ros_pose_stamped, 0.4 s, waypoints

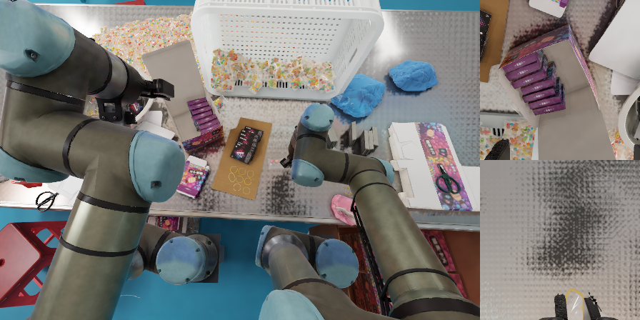R 330 -140 85, 0 0 -100, -60 80 0, 15. L 372 269 417, 46 1 -89, -2 100 0, 88. Camera 34 38 852, 37 2 -93, 1 -100 -2
right_pose: {position: {x: 0.3304, y: -0.1398, z: 0.0846}, orientation: {x: -0.317, y: 0.949, z: 0.001, w: 0.001}}
right_gripper: {position: 0.0149}
left_pose: {position: {x: 0.3723, y: 0.2694, z: 0.4172}, orientation: {x: -0.008, y: 0.972, z: 0.001, w: 0.236}}
left_gripper: {position: 0.0876}

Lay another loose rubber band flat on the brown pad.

right_pose: {position: {x: 0.3342, y: 0.0022, z: 0.0844}, orientation: {x: -0.299, y: 0.954, z: 0.000, w: 0.000}}
right_gripper: {position: 0.0156}
